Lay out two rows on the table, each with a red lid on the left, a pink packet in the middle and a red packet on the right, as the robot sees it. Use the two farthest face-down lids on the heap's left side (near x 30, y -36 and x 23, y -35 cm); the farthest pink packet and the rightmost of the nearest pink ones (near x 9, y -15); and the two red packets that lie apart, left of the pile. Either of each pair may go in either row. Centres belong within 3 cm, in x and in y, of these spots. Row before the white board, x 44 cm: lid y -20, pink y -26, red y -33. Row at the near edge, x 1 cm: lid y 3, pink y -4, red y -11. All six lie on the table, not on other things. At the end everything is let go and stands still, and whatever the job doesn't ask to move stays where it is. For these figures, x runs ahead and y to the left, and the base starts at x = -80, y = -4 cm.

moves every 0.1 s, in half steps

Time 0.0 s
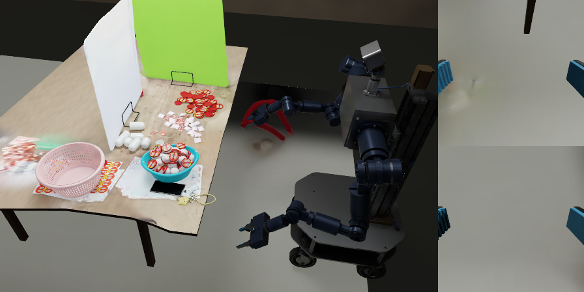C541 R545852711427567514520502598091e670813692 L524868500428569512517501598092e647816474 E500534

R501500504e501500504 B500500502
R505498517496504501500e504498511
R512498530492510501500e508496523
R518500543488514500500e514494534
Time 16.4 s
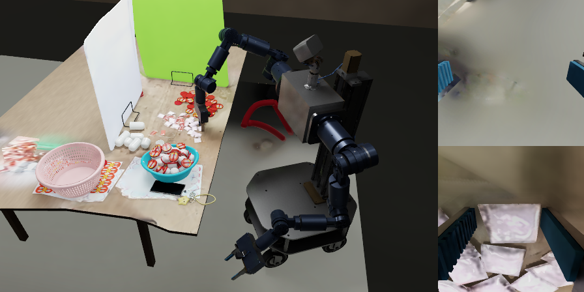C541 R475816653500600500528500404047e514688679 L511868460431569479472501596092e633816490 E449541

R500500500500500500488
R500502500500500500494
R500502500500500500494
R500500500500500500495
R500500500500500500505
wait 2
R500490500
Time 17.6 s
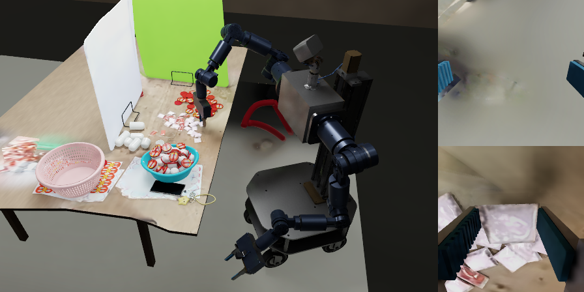C541 R477804649500600500540500408043e518683680 L511868460431569479472501596092e633816490 E449541

R501486494
hold
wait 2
R505506489500488500500e498504497
R517518465502456499500e489514485
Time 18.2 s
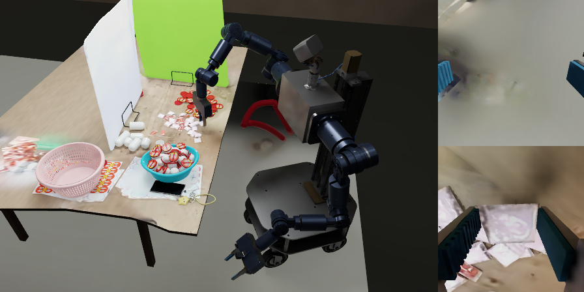C541 R477804647500600500549500413043e518683680 L511868460431569479472501596092e633816490 E448541

R530530436503422498500e481528474
R541536413502402499500e476536468
R546534404500400500500e476538468
R540528413497414500500e480536473
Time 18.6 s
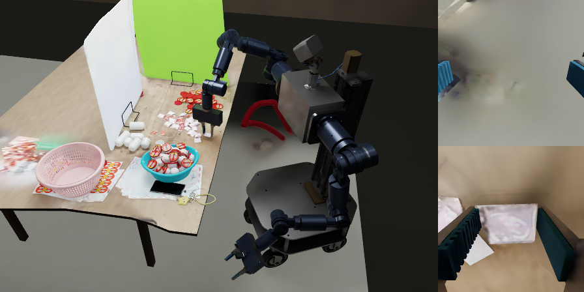C541 R485810629500600501593500464043e514689674 L511868460431569479472501596092e633816490 E448541

R527518443497446500500e487524482
R511508477498480501500e495510494
R502502496
hold
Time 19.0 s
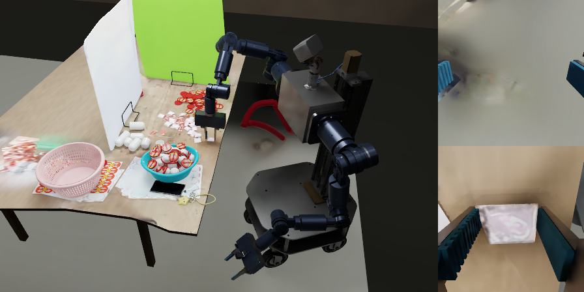C541 R488812624500600500598500480043e513692672 L511868460431569479472501596092e633816490 E448541

hold
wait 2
R500512500
R500522500
R500520500
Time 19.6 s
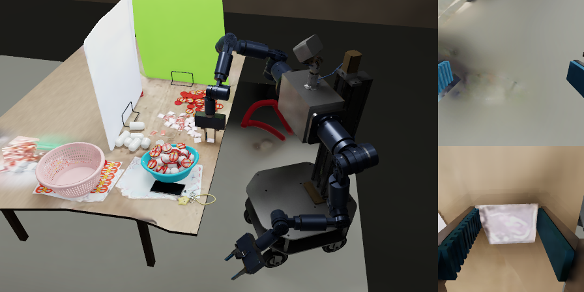C541 R488814624500600500598500480043e512693672 L511868460431569479472501596092e633816490 E448541

R500512500
R500506500500500500514
R500502500500500500508
hold
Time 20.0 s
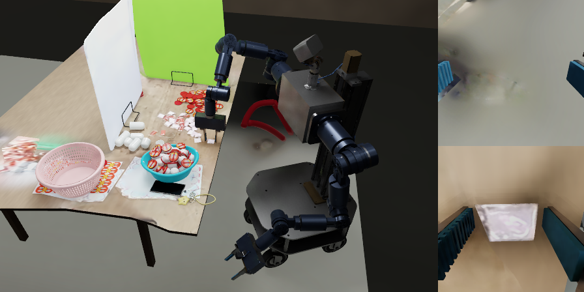C541 R488815624500600500598500480052e512693671 L511868460431569479472501596092e633816490 E448541

hold
hold
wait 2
R500488500
R500476500
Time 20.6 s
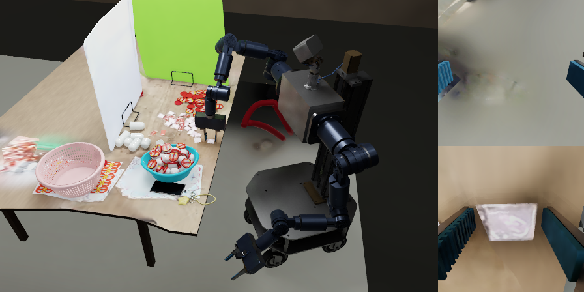C541 R488814624500600500598500480052e512693672 L511868460431569479472501596092e633816490 E448541

R488446514500494500500
R478420528500488500500
R484448519500494500500
R495486506
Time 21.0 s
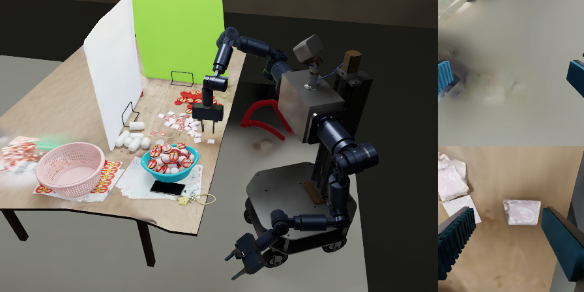C541 R485802627499600500599501485052e513688678 L511868460431569479472501596092e633816490 E448541

hold
hold
R475504516497510500500e492508513
R416512564497534500500e476526542
R361522632497560500500e462546573
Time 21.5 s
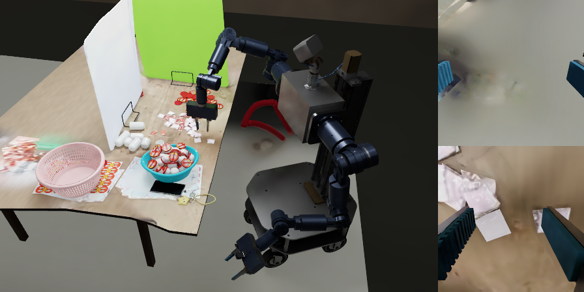C541 R473804636499600498595500468052e511691683 L512868459431569479472501596092e634816490 E448541

R348534685499572498500e462556590
R376538697502566499500e471554583
R429528643503544498500e483536555
R476512559502518499500e494516522
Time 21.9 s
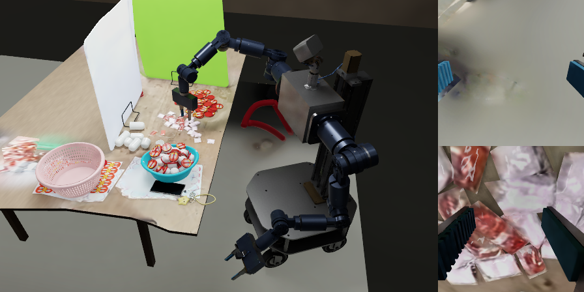C541 R451810670500600500575500434052e505700698 L511868460431569479472501596092e633816490 E448541

R497504512
hold
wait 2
B505497505
B508494509
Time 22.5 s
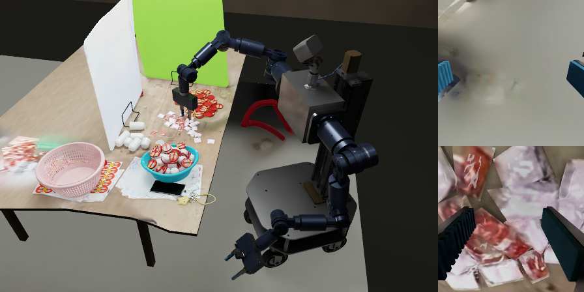C541 R451810670500600500575500434052e505700698 L511868459431569479472501596092e633816490 E448541

B512491513
B514488516
B515486517
B515486518
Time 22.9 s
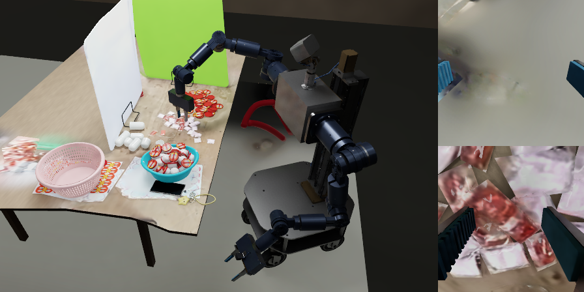C541 R446810667500600500577500436052e499700696 L511868458431569477469501595092e633816492 E448541

B515485518
B515486518
B514486518
B514486517
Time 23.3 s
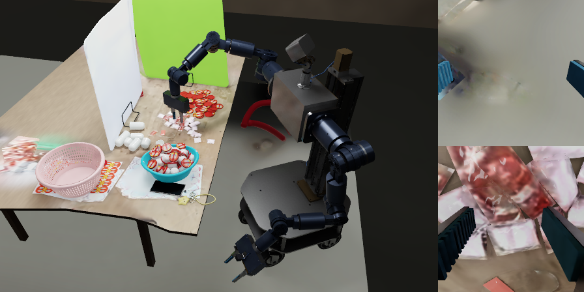C541 R439810663500600500579500439052e491700694 L512868456432569475466501594092e632816494 E448541

B514486517
B514485517
B515485518
B515485518
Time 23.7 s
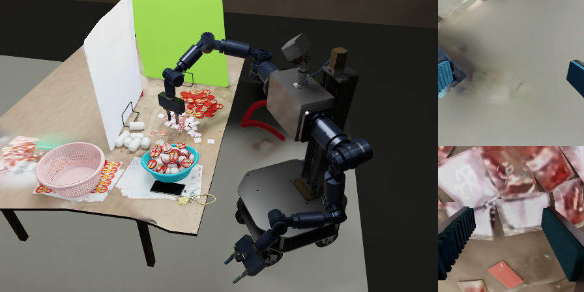C541 R433810660500600500581500441052e484700692 L512868455433569473463501593092e631816497 E448541

B515485518
B515486518
B514486518
B514486518
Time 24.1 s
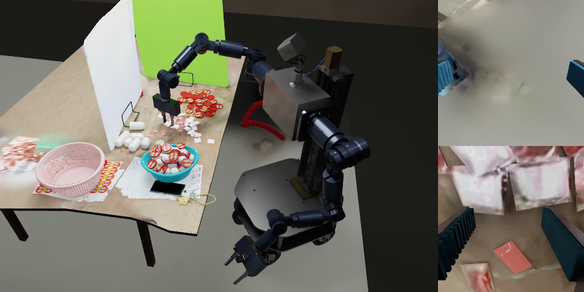C541 R427810655500600500583500444052e476700690 L512868454434569471460501592092e630816499 E448541

B514486518
B514485518
B515485517
B515485517
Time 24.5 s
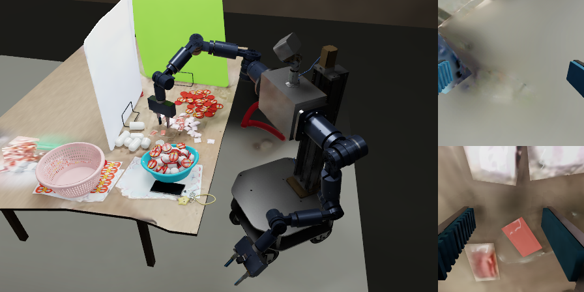C541 R421810651500600500585500447052e469700687 L513868452435569468457501590092e629816501 E448541

B515485517
B514486518
B514486518
B514486518
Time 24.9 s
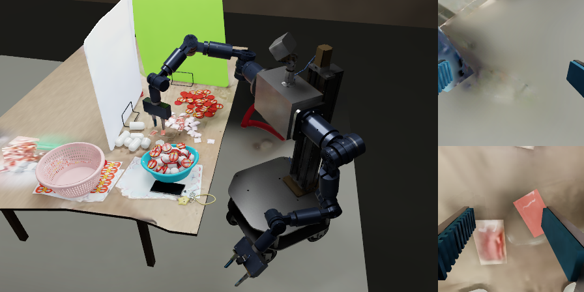C541 R415810647500600500586500450052e462700684 L513868451436569466455501589092e627816504 E448541

B514486518
B514485518
B511489513
B507492508
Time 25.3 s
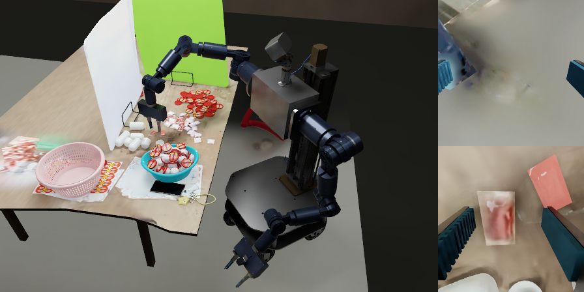C541 R409810643500600500588500452052e456700682 L513868450437569464452501588092e626816506 E448541

B504495504
hold
hold
hold
hold
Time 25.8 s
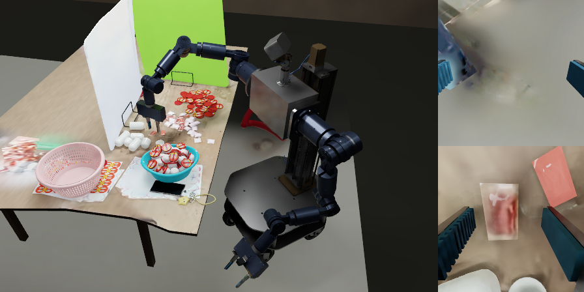C541 R408810642500600500588500453052e454701681 L513868450437569464451501587092e626816506 E448541

R494510496500498500489
R487520495500496500489
R488522497500496500500
R493522499
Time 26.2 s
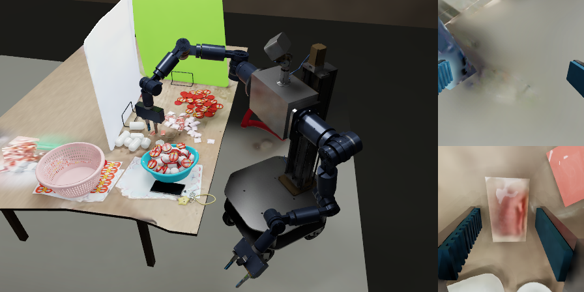C541 R406813641500600500589500454042e453703680 L513868450437569464451501587092e626816506 E448541

R498524501
R500518500
R500510500
R500504500502500499483
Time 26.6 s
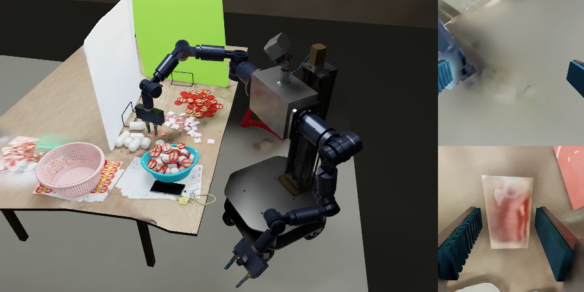C541 R406816641500600500589500454037e452705679 L513868450437569464451501587092e626816506 E448541

R500502500500500500483
R500504500500500500492
R500502500500500500493
R502502499500500500494
R500502500500500500494
R500490500500500500504
R500478500
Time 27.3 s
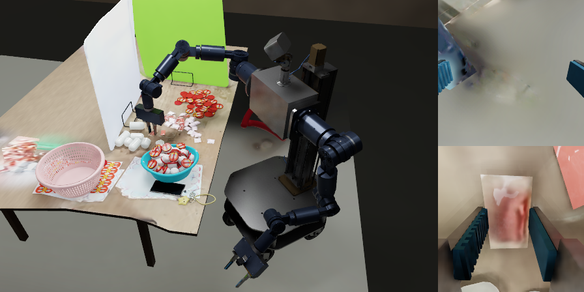C541 R406815641500600500589500455031e453704679 L513868450437569464452501587092e626816506 E448541

R497446519500516500500
R496420537500532500500
R497448523500520500500
R499486507
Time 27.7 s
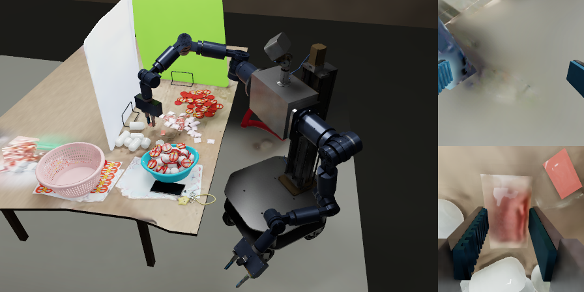C541 R405804645499600500582500442031e455698683 L513868450437569464451501587092e626816506 E448541

hold
hold
hold
R490504528500514500500e499502513
R466512608500552500500e498502546
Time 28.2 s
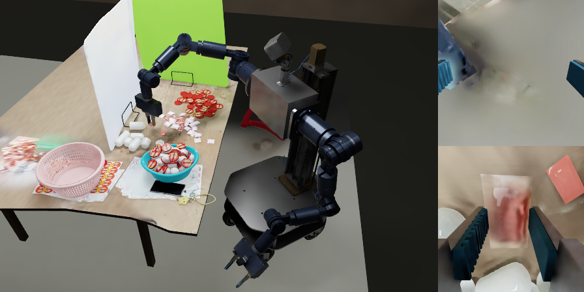C541 R403805651500600500576500435031e455698686 L514868449437569464451501587092e626816506 E448541

R449522700500596500500e500504585
R454528759500622500500e504510611
R478530770500624500500e511514617
R502528734498606501500e515516602
